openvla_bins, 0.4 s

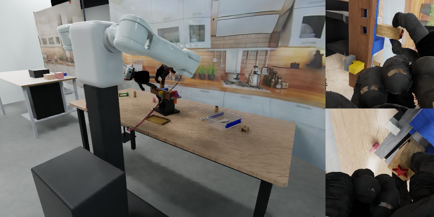R -11 -183 1317, 1 94 33, 55 27 -79, 20, tips -5 -133 192, -9 -165 190, 6 -121 123, 17 -127 123, 27 -118 106. L -90 -150 1249, 33 56 76, 94 -16 -29, 68, tips -28 101 198, -28 180 202, 3 115 136, 20 117 137, 34 114 113. Camera 485, 0 -94 -34

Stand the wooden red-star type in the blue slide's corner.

128 135 130 128 128 128 0 128 128 128 128 128 128 128 128 128 128 128 128 128 128 128 128 128 128 128 128 128 191 128 128 128 128 128 128 128 128 128 128 128 128 128 128 128
